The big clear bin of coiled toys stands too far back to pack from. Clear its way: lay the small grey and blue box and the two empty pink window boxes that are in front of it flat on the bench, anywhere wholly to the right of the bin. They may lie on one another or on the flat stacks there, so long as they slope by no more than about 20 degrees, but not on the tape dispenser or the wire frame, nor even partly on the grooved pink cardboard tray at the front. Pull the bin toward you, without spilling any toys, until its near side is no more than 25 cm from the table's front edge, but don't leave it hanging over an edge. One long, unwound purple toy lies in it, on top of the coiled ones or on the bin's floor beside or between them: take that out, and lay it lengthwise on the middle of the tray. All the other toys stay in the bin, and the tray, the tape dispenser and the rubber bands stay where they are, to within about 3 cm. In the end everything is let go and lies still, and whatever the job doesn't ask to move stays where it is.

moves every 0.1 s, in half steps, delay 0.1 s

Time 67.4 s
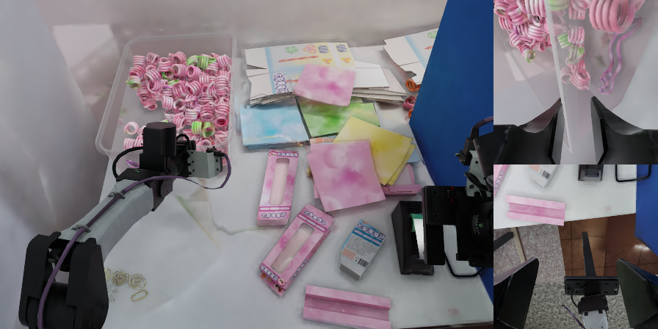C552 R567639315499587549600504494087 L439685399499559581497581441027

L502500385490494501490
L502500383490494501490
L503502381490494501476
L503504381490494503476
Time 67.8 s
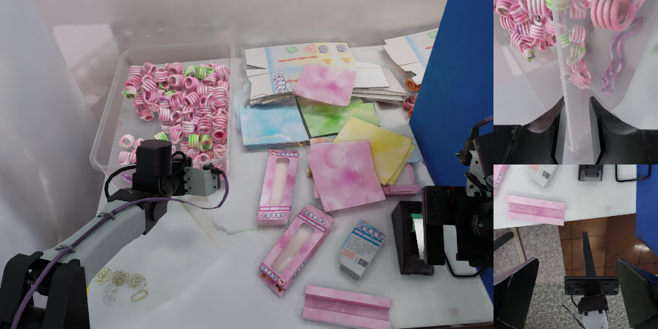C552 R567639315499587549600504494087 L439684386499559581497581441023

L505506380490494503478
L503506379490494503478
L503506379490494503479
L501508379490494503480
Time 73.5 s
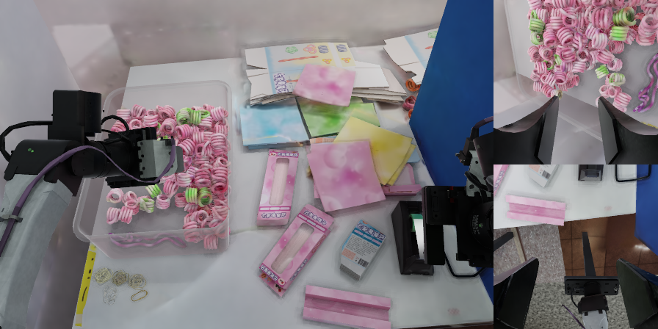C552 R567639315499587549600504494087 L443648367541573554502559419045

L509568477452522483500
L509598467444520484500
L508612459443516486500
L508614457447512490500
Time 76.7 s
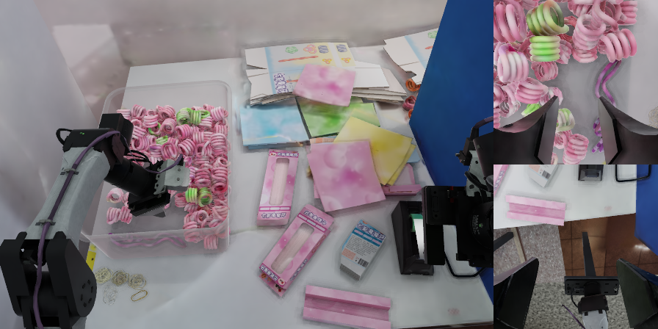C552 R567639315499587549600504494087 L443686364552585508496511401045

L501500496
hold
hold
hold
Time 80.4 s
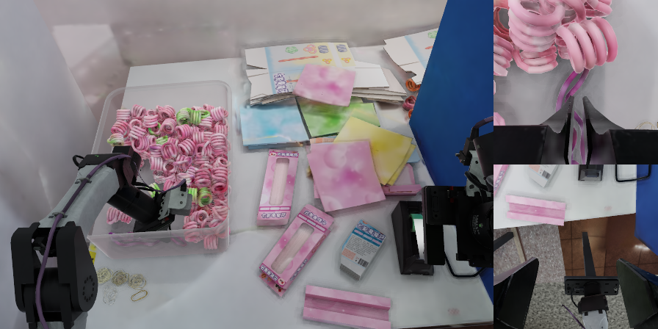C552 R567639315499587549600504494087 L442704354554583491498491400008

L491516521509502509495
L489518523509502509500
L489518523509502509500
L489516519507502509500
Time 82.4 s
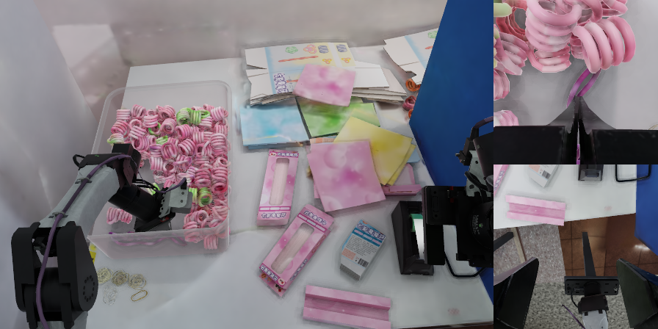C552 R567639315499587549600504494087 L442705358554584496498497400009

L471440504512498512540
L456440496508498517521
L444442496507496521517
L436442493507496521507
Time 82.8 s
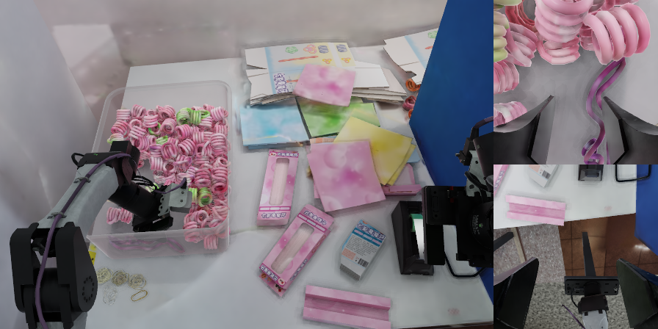C552 R567639315499587549600504494087 L438704361548588500498501400059

L449446487504496517500
L448448484502494516500
L439450485501492518500
L434450484501490518500
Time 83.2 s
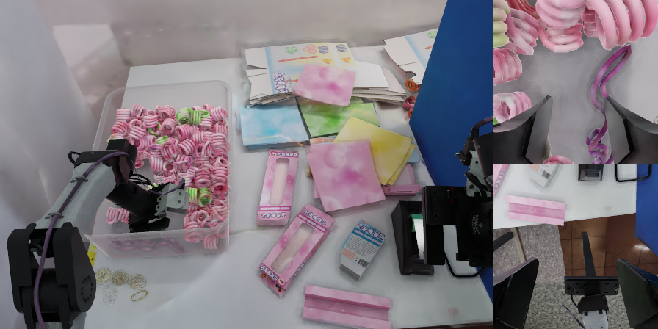C552 R567639315499587549600504494087 L437704361546589500495503400059

L434450484501488518500
L429452486501488520500
L425454485501486520500
L421456485501484522500
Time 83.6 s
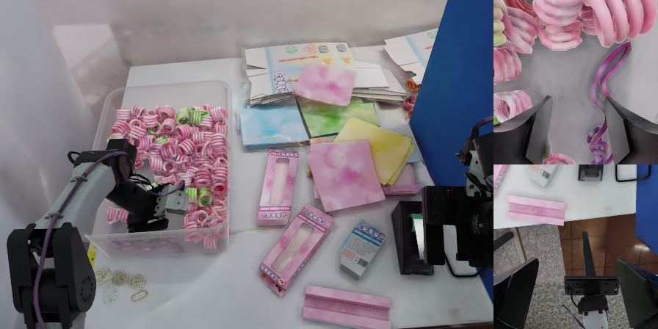C552 R567639315499587549600504494087 L436704361545589500493503400059

L417456484501484522500
L415458484501484522500
L420458483499482520500
L424458483499482518500
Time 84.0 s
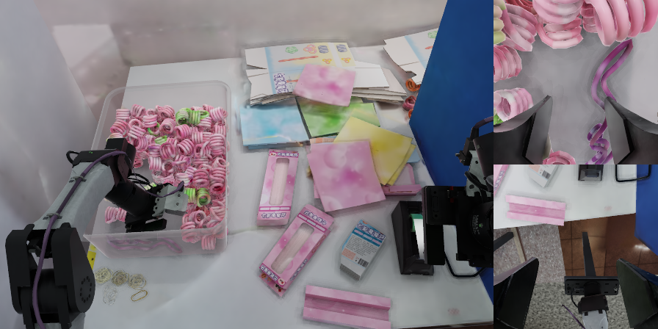C552 R567639315499587549600504494087 L434704361542591501493504400059

L428460482497482518500
L432460482498482516500
L432460480498482516500
L432460480498482516500
L432460480498482516500
L432460482498482516500
L459472488499490510500
L487484494499496504500
L504490499500500500500
L503488490493498503492
L503486480487496508492
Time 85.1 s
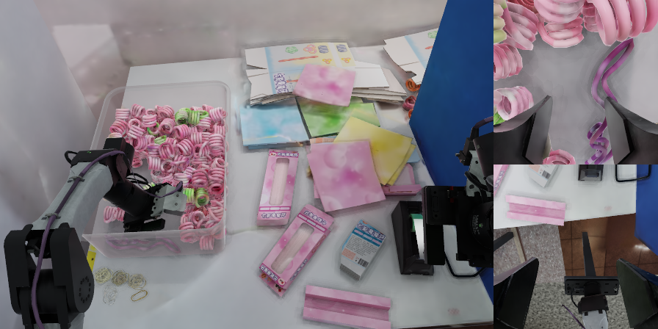C552 R567639315499587549600504494087 L433704361541591501492505400057

L503482466478492511490
L503478450470488512495
L502478442466486511500
L505480434462486511500
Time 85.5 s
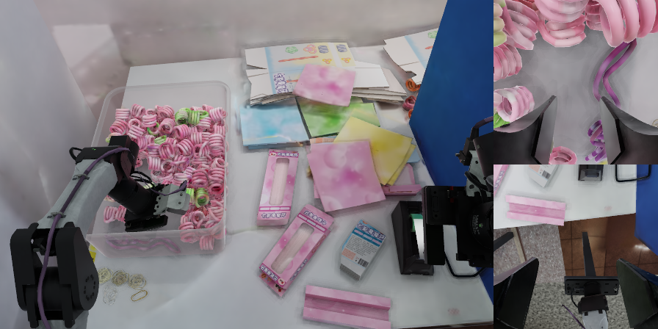C552 R567639315499587549600504494087 L433704361535593497494499400048

L506488440469488508500
L507496449475490505500
L506498458480492501500
L508502461482494499500
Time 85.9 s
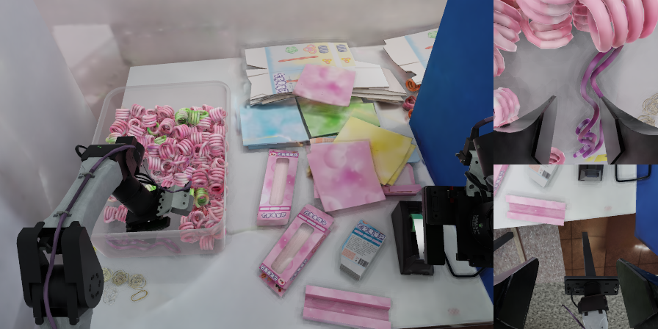C552 R567639315499587549600504494087 L433704358532594492497493400048

L508502461482494497500
L507506463484494498500
L505510464484494498500
L505516464484494498500
L505520464484494498500
L507520465484494498500
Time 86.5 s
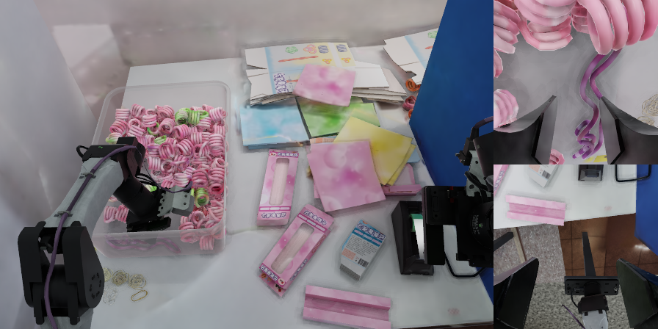C552 R567639315499587549600504494087 L433704358532594492497492400048

L507520465484494498500
L505520464484494498500
L505520464484494498500
L507520465482494497500
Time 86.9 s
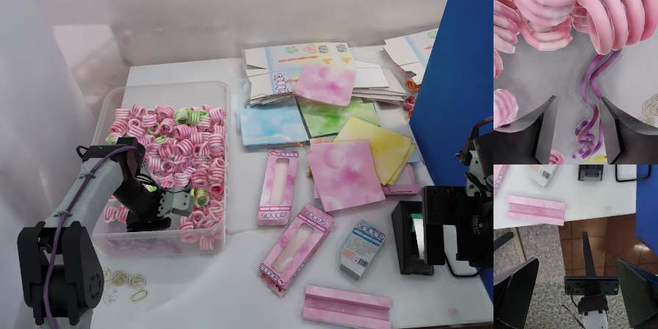C552 R567639315499587549600504494087 L433705358532595492497493400048

L507520465482494497500
L507520465482494497500
L505520464482494497500
L503510482492498499500
L500500500500500500500
L500500500
L500500502
L501500504500498498492
L501500506500498498492
L503500508501498496485
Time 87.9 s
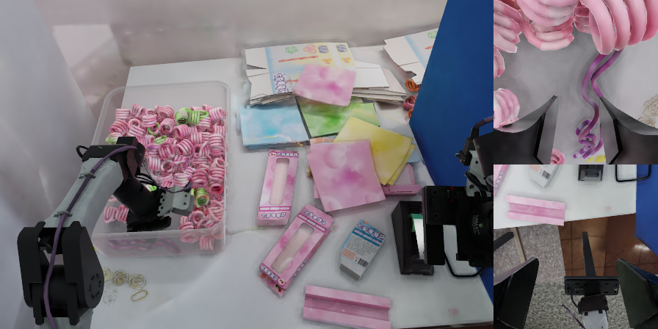C552 R567639315499587549600504494087 L433705359532595493497493400041

L505500511501496496490
L505498509501496496488
L505496505501496494494
L504494501499496494494
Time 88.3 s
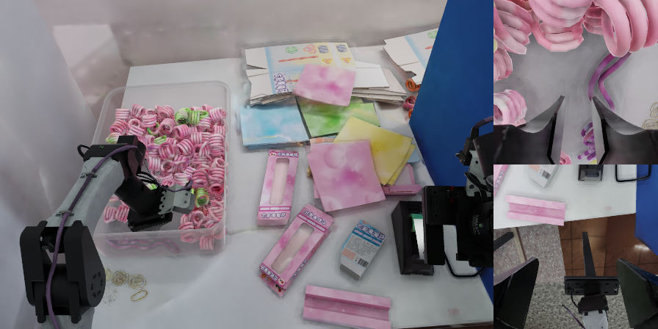C552 R567639315499587549600504494087 L434706361532595494497495400026

L504492499499496494500
L504492499499496494500
L505492497497496495500
L505492497497496495500
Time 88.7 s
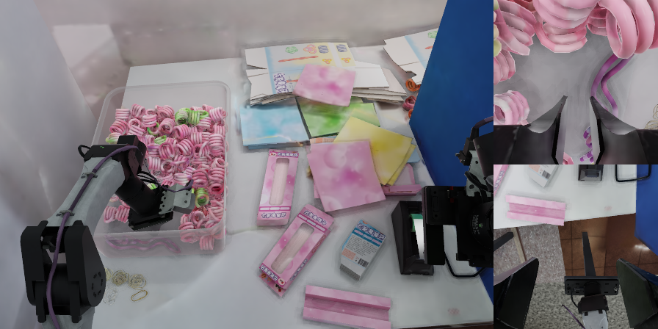C552 R567639315499587549600504494087 L434706361532595495497495400024

L503490496497496495500
L501490492497496495500
L501490492
L501490492
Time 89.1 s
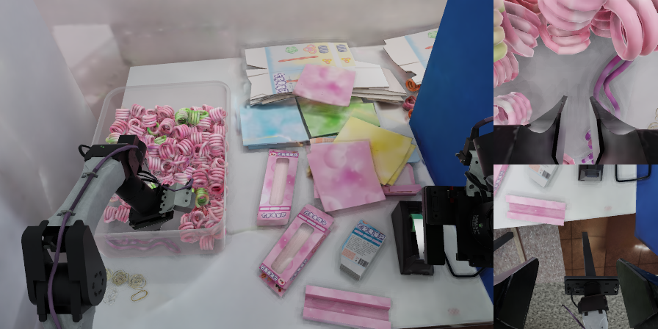C552 R567639315499587549600504494087 L434706362533594495497496400024

L501490492
L499492492
L501494494
L501496494
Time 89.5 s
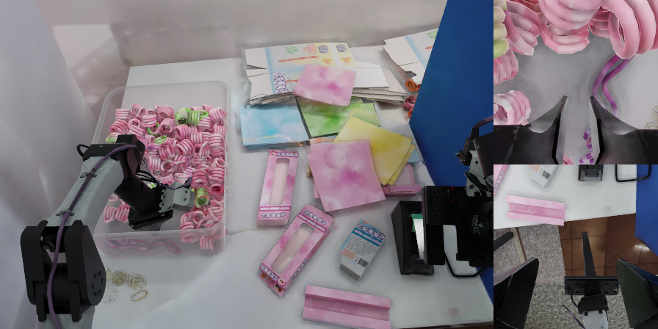C552 R567639315499587549600504494087 L434705361534594495499495400024

L501496496
L500496498
L502496500
L504496501
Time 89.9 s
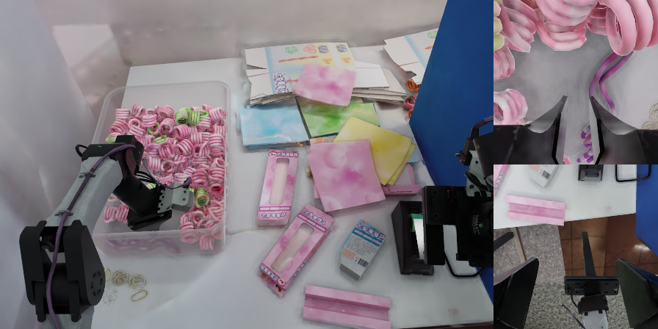C552 R567639315499587549600504494087 L434705361534594494500494400024

L504496501
L504496501
L504496501
L504496501
L502496500
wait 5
L500492500
L500486500
L500482500500500500500
L501476496498500500500
L501472496
L500474498498500500500
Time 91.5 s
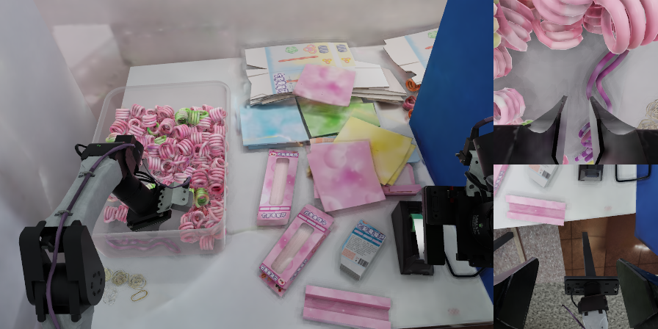C552 R567639315499587549600504494087 L434704360534594493500492400024

L501480492
L501482490498500500500
L502488486
L503488482498500500523
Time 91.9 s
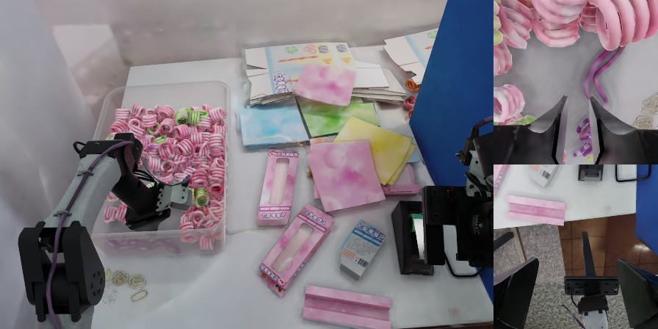C552 R567639315499587549600504494087 L434703359534594492500491400024

L503488478496500499523
L503490482498500500515
L505492482
L505494480498500500500
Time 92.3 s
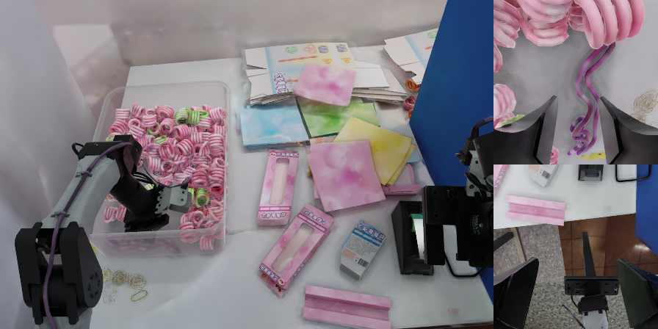C552 R567639315499587549600504494087 L434702356534593489500489401046

L506492487
L507496493500500500500
L507500493
L507506497
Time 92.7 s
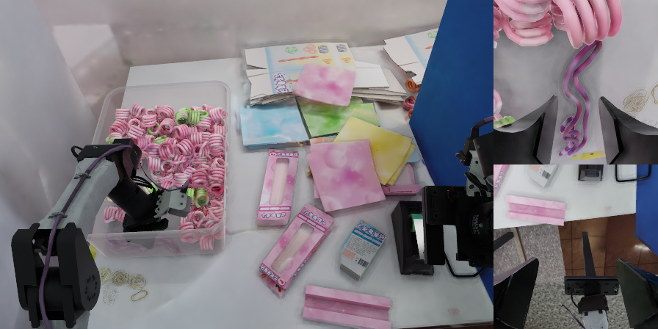C552 R567639315499587549600504494087 L434702354534593488500487401046

L507510497
L507516497
L507518497
L507520497
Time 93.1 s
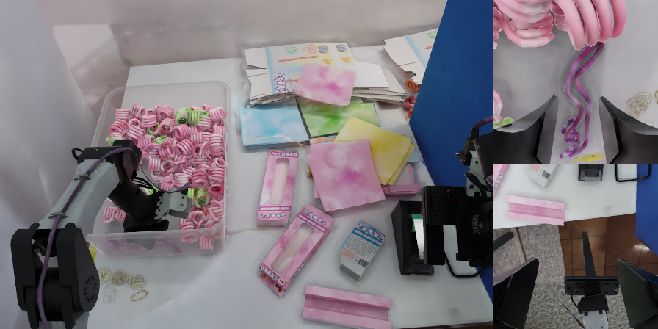C552 R567639315499587549600504494087 L434703354534593489500489401046

L507522497
L507524497
L506526499
L507522497
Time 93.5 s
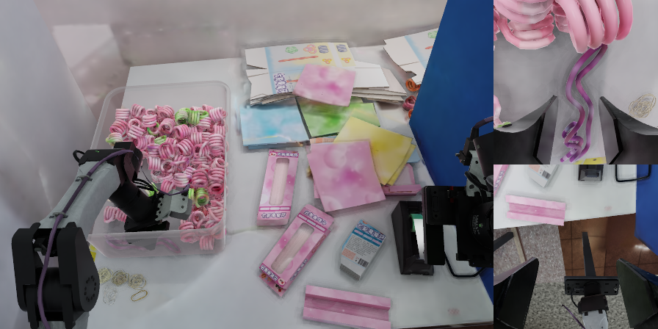C552 R567639315499587549600504494087 L434705354534593490500489401046

L507520497
L507518497
L507516497
L507516497
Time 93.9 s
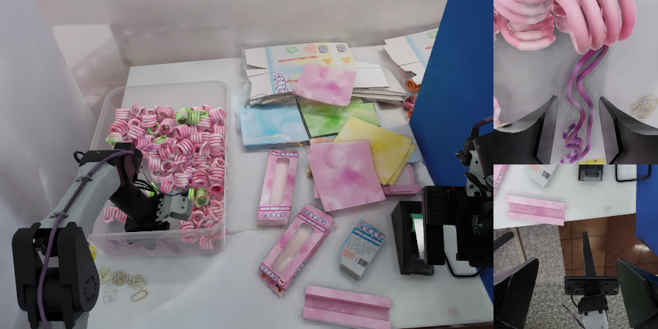C552 R567639315499587549600504494087 L434705354534593490500489401046

L507516497
L507516497
L505516497
L503514496
L501512496
L501510496
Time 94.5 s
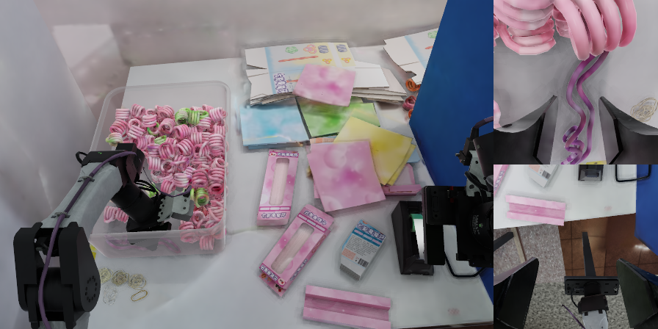C552 R567639315499587549600504494087 L434706355534593490500490401046

L501510496
L501510496
L501510496
L501510496
L500500500500500500500
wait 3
L500502502
hold
L500506502498500500500
L500508502
L500510502
L500510502496500499500
L500506502
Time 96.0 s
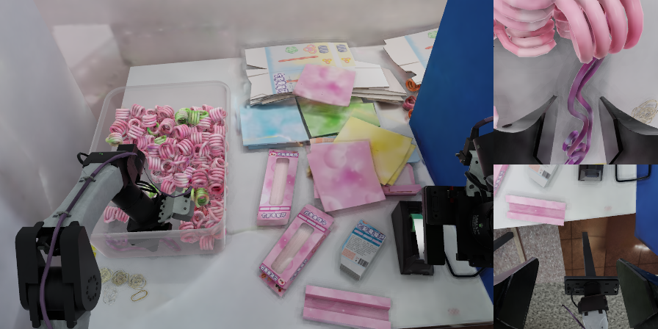C552 R567639315499587549600504494087 L434707355534593489500489401046

L500506502
L500508502
L500510502500500500500
L500512502502502498500
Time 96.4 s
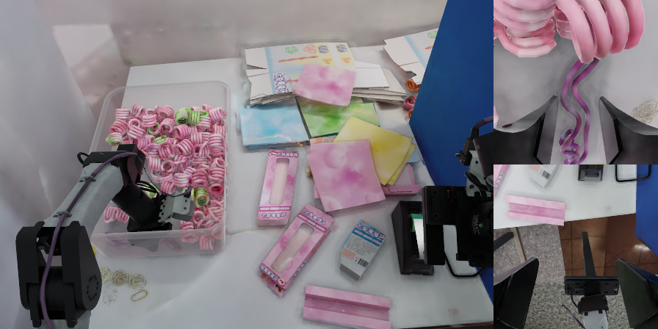C552 R567639315499587549600504494087 L434707355534593489500488401046

L497514504
L497516504504500499500
L497518506506502499500
L497512508508502499500
L496506512510500499500
L496506512508500499500
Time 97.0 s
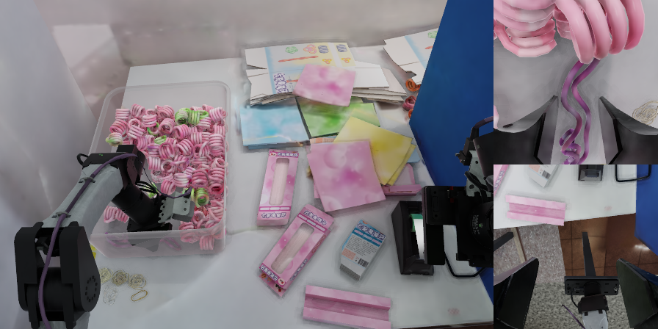C552 R567639315499587549600504494087 L434707355534593491500490400045

L497506510508502499500
L497506510506502499500
L497506510506502499500
L497506510
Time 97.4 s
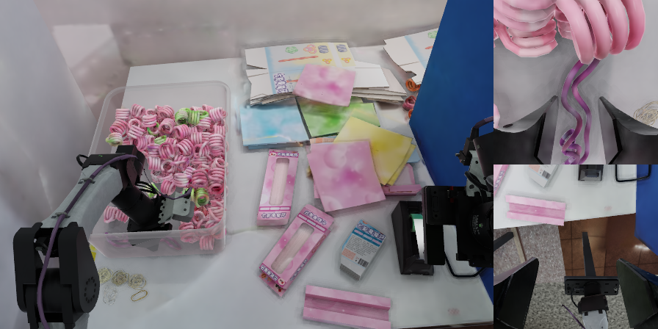C552 R567639315499587549600504494087 L434707355534594492500491400045

L497506510506502499500
L497506510
L497506510
L497504506504500501500
L499502504
L497502504502500500494
L497502504502500500494
L497502504502500500488
L498500500500500500488
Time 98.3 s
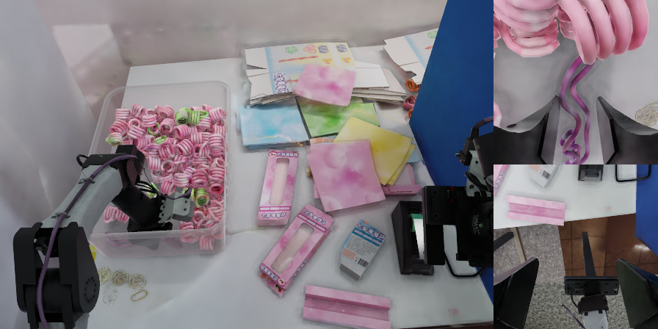C552 R567639315499587549600504494087 L434707355534594492500492400040

L498500500500500500488
L498500500502500500494
L498500500500500500494
L498500500500500500494
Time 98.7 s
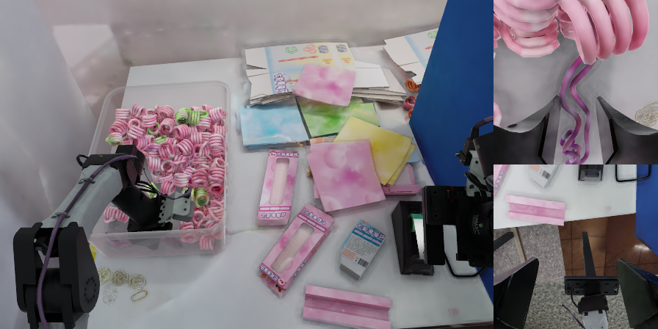C552 R567639315499587549600504494087 L434707355534594492500492400040

L498500500500500500504
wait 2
L496492499500500502500
L496484499499498504500
L494480497497498508500
L493474495497498510500
L489466494496498514500
L485460494498498516500
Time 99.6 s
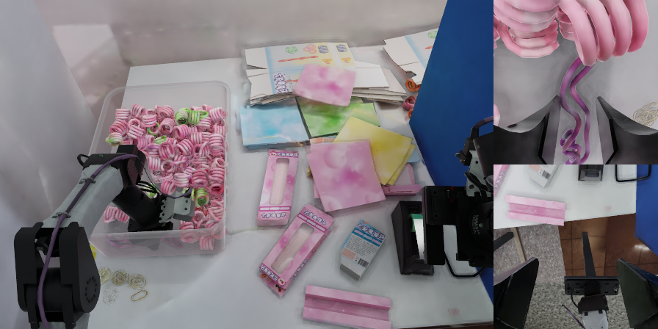C552 R567639315499587549600504494087 L435707354533594490502489401040

L486450500502500516500
L486442502504500515500
L486434500506500513500
L486428502508502511500
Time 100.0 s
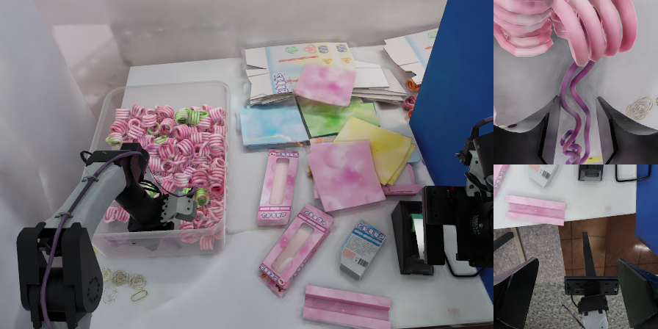C552 R567639315499587549600504494087 L434705354529595489502488401040

L486418502511502510500
L485404504513502508500
L489394507520502505500
L493384509526504504500
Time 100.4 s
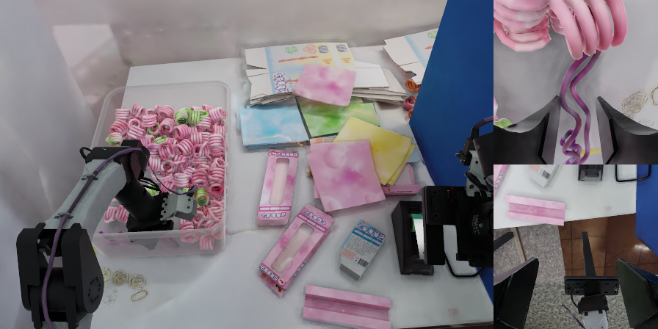C552 R567639315499587549600504494087 L434702353527595488502487401040

L494368511532504501500
L496358514535504499500
L500354512537504497500
L504356513539504493500
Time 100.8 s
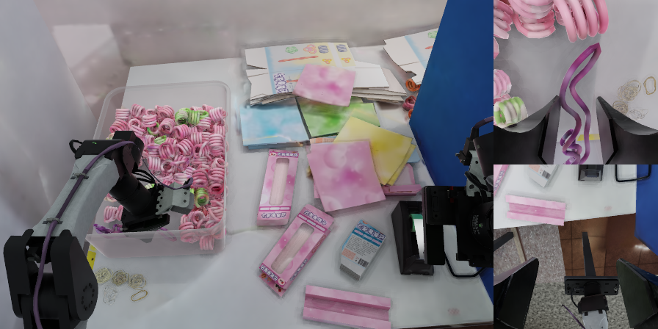C552 R567639315499587549600504494087 L434692354528596496502495400040

L507352509541506494500
L511346508546506492500
L509372507537506493500
L507400505529506496500
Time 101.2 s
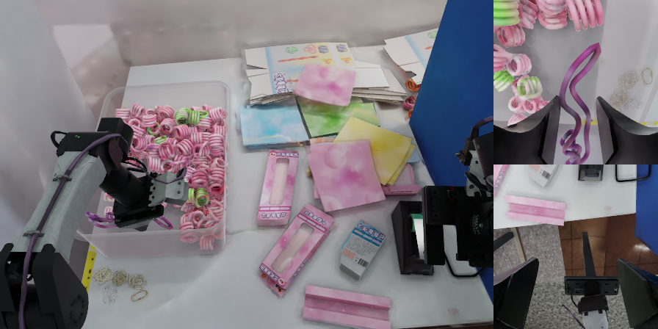C552 R567639315499587549600504494087 L435680354529595508502507400040

L505428505523506497500
L505438507520506499500
L503438507521504497500
L503438507521504497500
L503440507518504499500
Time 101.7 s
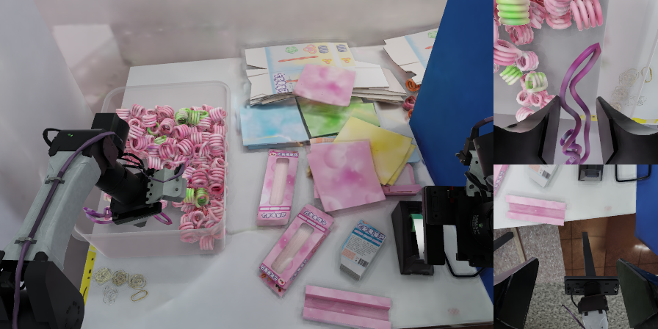C552 R567639315499587549600504494087 L435677354530595510501510401040

L503452507516504498500
L501470506510502499500
L502492502
L499502504
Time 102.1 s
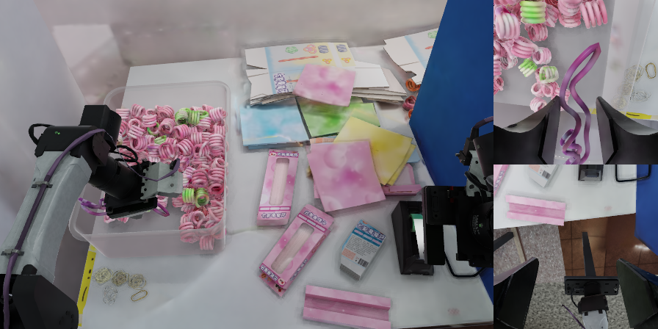C552 R567639315499587549600504494087 L435671354531594516500517402040

L499504504
L500504502
L500508502
L500508500
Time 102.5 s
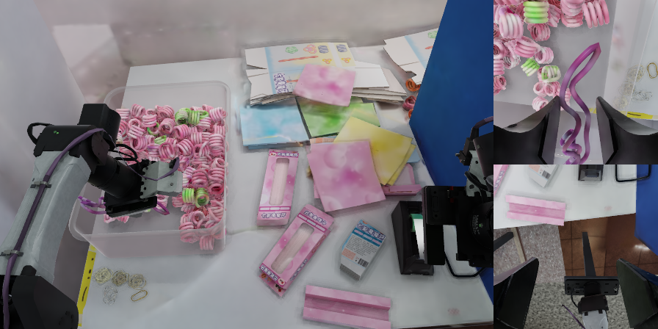C552 R567639315499587549600504494087 L435670355531594517500518402040

L500508500
L500508500
L500508500
L500508500
L500508500
L500508500
L500508500
L500508500
L498508500
L498508500
L513490496502500500500
L528472490506502499500
L547458480510502499500
L560442474514500498500
L567438467514498498500
L569434467514496498500
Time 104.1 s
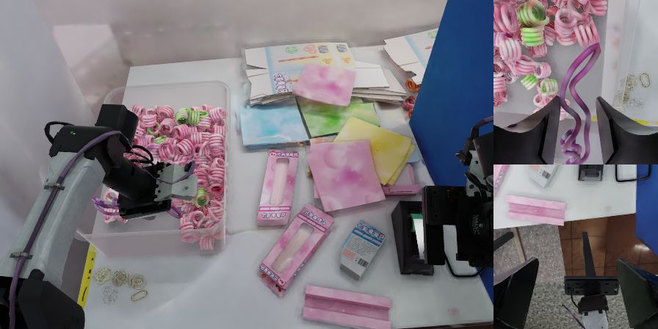C552 R567639315499587549600504494087 L446668351533593515495518402040

L567448469512496500500
L565464469510494501500
L563472471508494501500
L564472473510492501500
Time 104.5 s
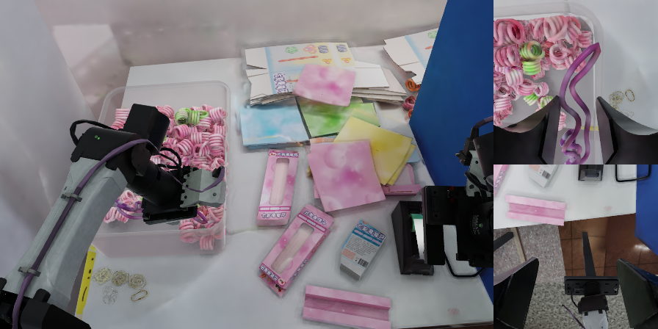C552 R567639315499587549600504494087 L459665345533593513492517402040

L566468477514492500500
L566466477514492498500
L566466479514492498500
L567466481514492498500
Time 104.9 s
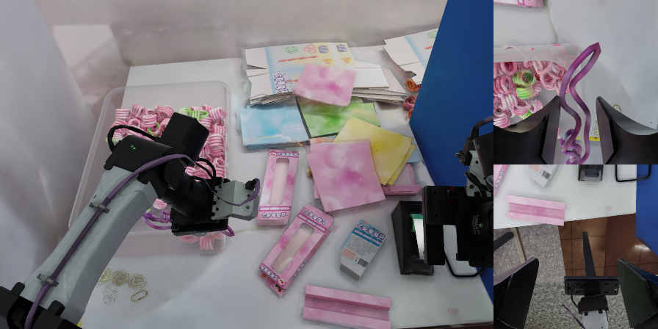C552 R567639315499587549600504494087 L473666338533594511490515402040

L569468484517492496500
L571472486517492496500
L572476490517492494500
L572482492515492494500
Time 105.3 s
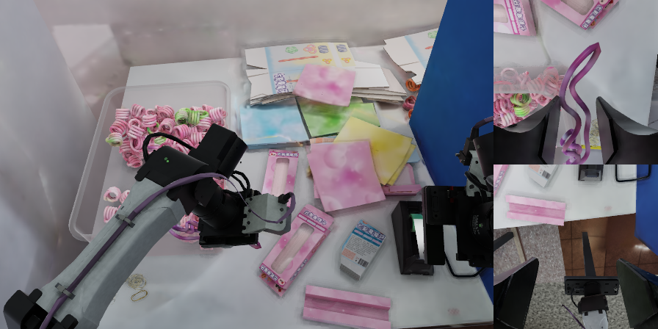C552 R567639315499587549600504494087 L485665332533594511487516402040

L576490495515492494500
L577496497513492496500
L581506501513492496500
L580512503513492496500
